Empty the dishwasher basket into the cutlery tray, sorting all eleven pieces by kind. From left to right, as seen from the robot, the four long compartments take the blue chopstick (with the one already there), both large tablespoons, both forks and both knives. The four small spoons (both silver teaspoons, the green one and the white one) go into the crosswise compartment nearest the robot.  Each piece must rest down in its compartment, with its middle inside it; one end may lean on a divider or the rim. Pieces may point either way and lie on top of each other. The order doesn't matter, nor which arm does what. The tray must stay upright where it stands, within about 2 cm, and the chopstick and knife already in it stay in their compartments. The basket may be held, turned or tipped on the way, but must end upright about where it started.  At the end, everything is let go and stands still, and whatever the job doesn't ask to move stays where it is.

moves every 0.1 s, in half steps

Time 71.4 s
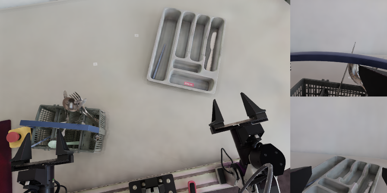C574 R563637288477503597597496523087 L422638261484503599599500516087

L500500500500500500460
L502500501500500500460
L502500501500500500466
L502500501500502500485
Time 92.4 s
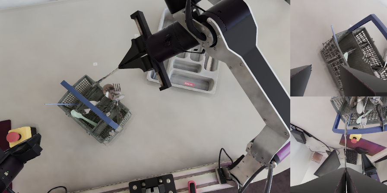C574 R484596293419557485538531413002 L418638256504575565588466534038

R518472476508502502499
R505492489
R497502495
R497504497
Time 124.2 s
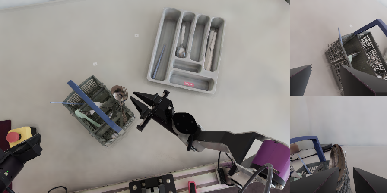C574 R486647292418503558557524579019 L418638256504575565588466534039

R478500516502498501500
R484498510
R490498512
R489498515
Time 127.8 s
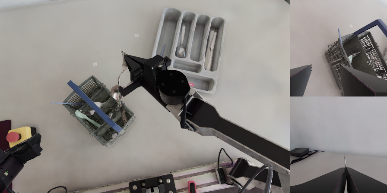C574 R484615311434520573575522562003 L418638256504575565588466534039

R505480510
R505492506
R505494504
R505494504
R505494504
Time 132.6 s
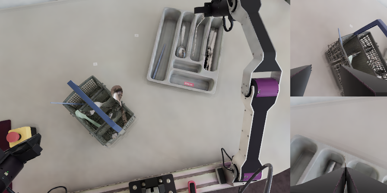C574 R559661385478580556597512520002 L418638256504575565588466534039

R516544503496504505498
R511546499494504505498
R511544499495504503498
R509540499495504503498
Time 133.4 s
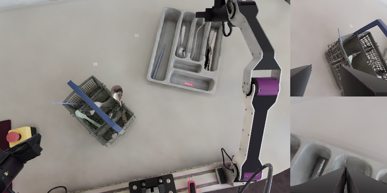C574 R562669386478580555598516515002 L418638256504575565588466534039

R501528496495502503498
R503526497
R503522497
R501518496
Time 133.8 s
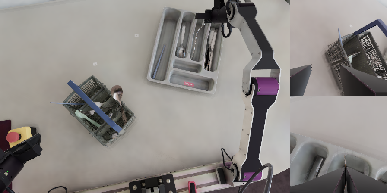C574 R563671386479581555598516514002 L418638256504575565588466534039

R499514496
R499512498
R499512498
R499510498
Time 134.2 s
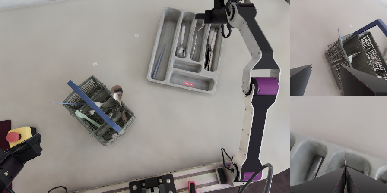C574 R563672386478581555598517514002 L418638256504575565588466534039

R499510498
R501506498
hold
hold
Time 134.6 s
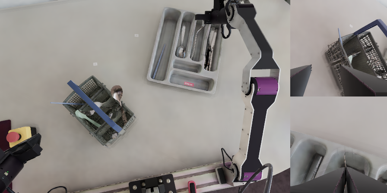C574 R563673385478581554598517514002 L418638256504575565588466534039

hold
hold
R500500500500502500514
R500500500500502500514
R500498500500500500511
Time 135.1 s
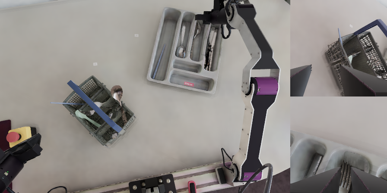C574 R563673385478581554598517514014 L418638256504575565588466534039

hold
hold
hold
hold
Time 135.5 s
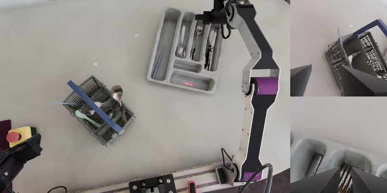C574 R563673385478581554598517514015 L418638256504575565588466534039

R500484500
R501468498
R494452494501498502500
R486444490503496505500
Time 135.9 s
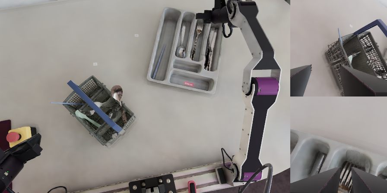C574 R562670384477582552597518514015 L418638256504575565588466534039

R472442481503494509500
R461446476505492512500
R448462463504488516500
R438472456501484517500
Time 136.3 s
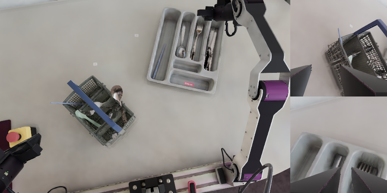C574 R557660380467578553594527519015 L418638256504575565588466534039

R430482447500484519500
R430484447502484520500
R432488443502482520500
R432492442502482520500
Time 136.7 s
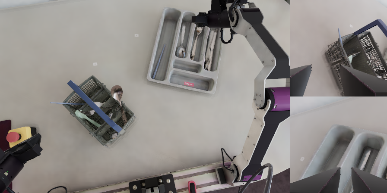C574 R546657371451571551587539530015 L418638256504575565588466534039

R433494440503484518500
R435496440505484518500
R433496440505482518500
R435500438505482518500
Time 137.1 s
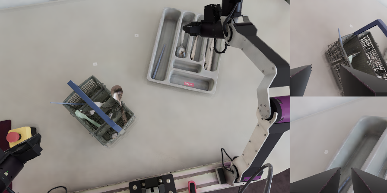C574 R535656361438562548578548540015 L418638256504575565588466534039

R436502436507482519500
R436502436507482519500
R438502435505482518500
R438502435507480517500
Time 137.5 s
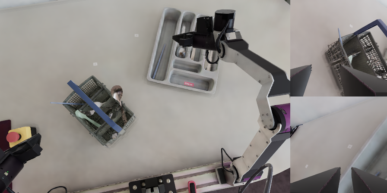C574 R524656351425550544567555550015 L418638256504575565588466534039

R441500434507480517500
R441500432507482517500
R443500432507482517500
R442500430507480517500
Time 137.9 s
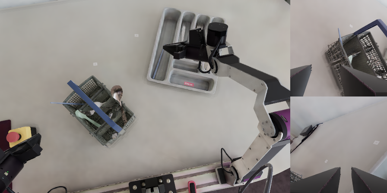C574 R515655340416538538553559561015 L418638256504575565588466534039

R446500431507480517500
R446500429508478515500
R449500428508478515500
R449500428508478515500
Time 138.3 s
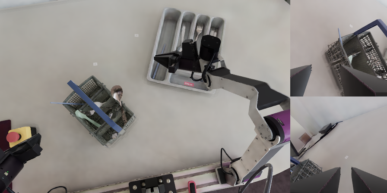C574 R506654328408526528538560570015 L418638256504575565588466534039

R449500428508478515500
R449502426509478513500
R452502425509478513500
R454506425509478513500
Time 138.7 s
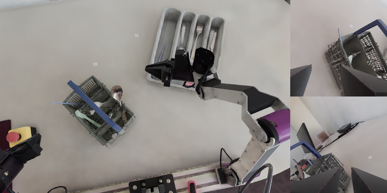C574 R498652316403514518522557579015 L418638256504575565588466534039

R456508426509478513500
R461508429507480511500
R472508448502486507500
R476506457503488505500
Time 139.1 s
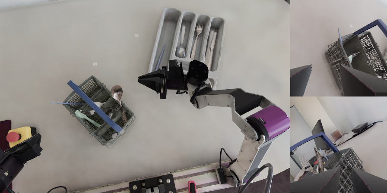C574 R492652306401506509511553584015 L418638256504575565588466534039

R477504459503488505500
R477506459503488505500
R481506465501490504500
R484506470501490502500
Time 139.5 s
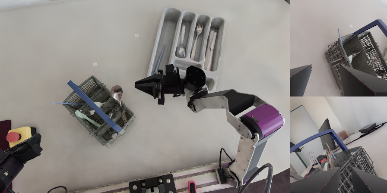C574 R489651301400502504504551586015 L418638256504575565588466534039

R485504474501492502500
R487504475501492502500
R487506475499492502500
R487506475499492502500
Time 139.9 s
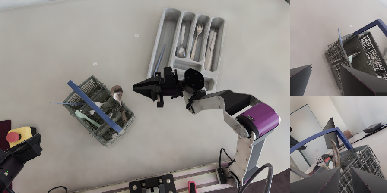C574 R488651298400500500500550587015 L418638256504575565588466534039

R488504478499494502500
R491504483
R493504488
R493504489
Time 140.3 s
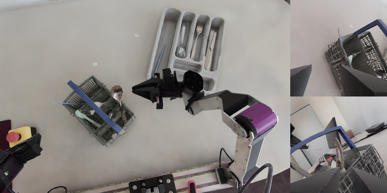C574 R487651297400499499499550587015 L418638256504575565588466534039

R495504490
R495504490
R496504493
R497502495
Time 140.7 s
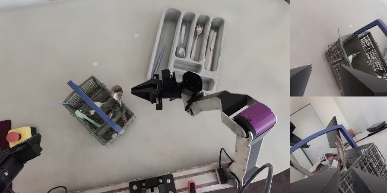C574 R487652296400500498498550586015 L418638256504575565588466534039

hold
hold
hold
R485498502502500501507
R472496502504498501507
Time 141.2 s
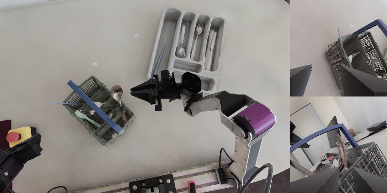C574 R485652295400500497498550586020 L418638256504575565588466534039

R476496503504498501505
R477496506
R477498506504502501500
R476496503
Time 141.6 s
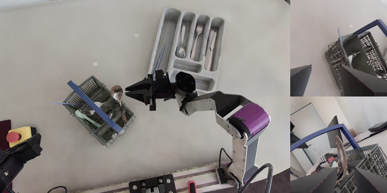C574 R481652295400499497497549587022 L418638256504575565588466534039

R484496504
R488496505
R486498504
R482498503
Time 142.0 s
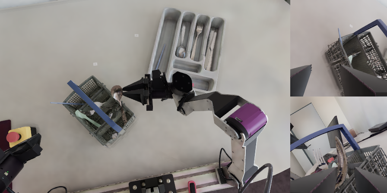C574 R478652295400499497497549587022 L418638256504575565588466534039

R482498503
R484498504
R491498503
R495498503
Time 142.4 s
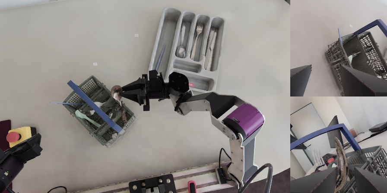C574 R476652295400499497497549587022 L418638256504575565588466534039

R497498503
R499498504
R499498504
R499498504
hold
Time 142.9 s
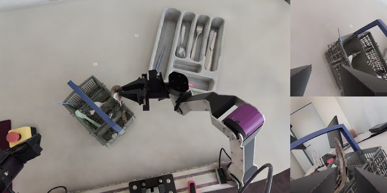C574 R476651295400499497497548587022 L418638256504575565588466534039

hold
hold
hold
R499500502502500501477
R500500500502500501477
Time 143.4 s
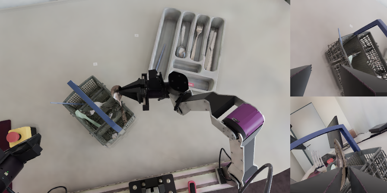C574 R476651295400499497497548588007 L418638256504575565588466534039

R500500500500500500490
hold
hold
hold
R500484506
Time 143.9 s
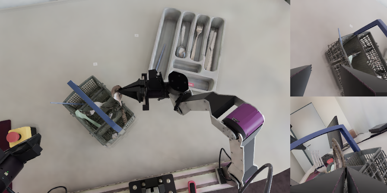C574 R476651295400499497497548588003 L418638256504575565588466534039

R498468514498502499497
R497448524497504497497
R495428530499506498498
R495414536502508499498
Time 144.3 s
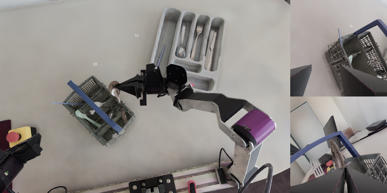C574 R474645298400503499501552585003 L418638256504575565588466534039

R498412541502512499498
R501412546499516496498
R502408547498518493498
R502410547500518492498
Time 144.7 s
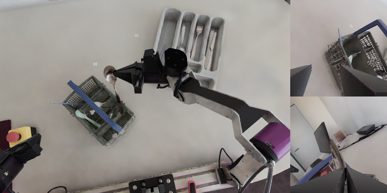C574 R473632306401510508512554583003 L418638256504575565588466534039

R502412547500520492498
R502430540500518494498
R503442530501512496498
R504464516501506498498
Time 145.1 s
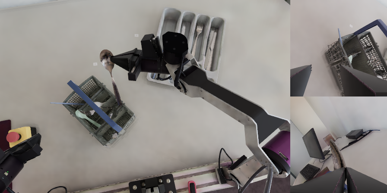C574 R473623312403516517523555580003 L418638256504575565588466534039

R505478510
R505486506
R505490506
R505490506
R505490506
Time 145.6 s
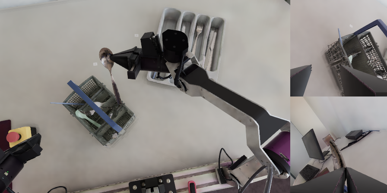C574 R473622312403516518524555580003 L418638256504575565588466534039

R505490504
R505492504
R503496503
hold
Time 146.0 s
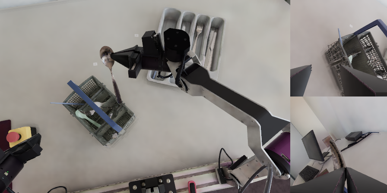C574 R473621313403516518524554581003 L418638256504575565588466534039

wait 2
R505506512499502498498
R511510524495506494498
R520518544490510491498
R526522558488512490498
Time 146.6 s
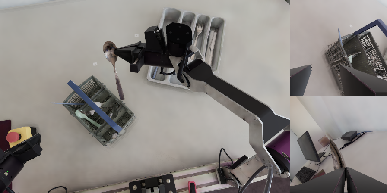C574 R476621318404520522529556578003 L418638256504575565588466534039

R530528566487514488498
R531530568485514487498
R532528566485514489498
R532528566485514489498
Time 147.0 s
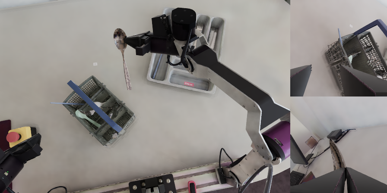C574 R483626331409529528541560568003 L418638256504575565588466534039

R535530565485514487498
R535530563487514488498
R539528562486514490498
R540530560486512490498
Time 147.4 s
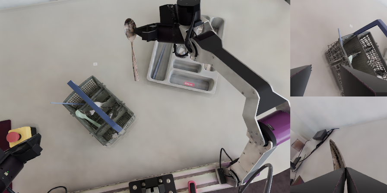C574 R490630342414539533552563558003 L418638256504575565588466534039

R542532561486512490498
R543532559486514490498
R545532558486514490498
R546530556486512490498
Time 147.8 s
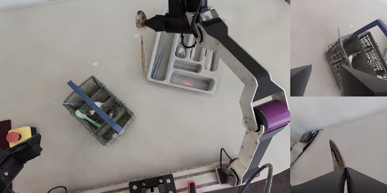C574 R499635353421548537561564547003 L418638256504575565588466534039

R548530554488512492498
R549532553488512492498
R551534551488512490498
R552534549488512490498
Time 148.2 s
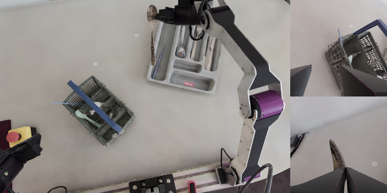C574 R509640363427556539568563537003 L418638256504575565588466534039

R555534546490512493498
R556534544492512493498
R558536543490512493498
R557536540490510493498
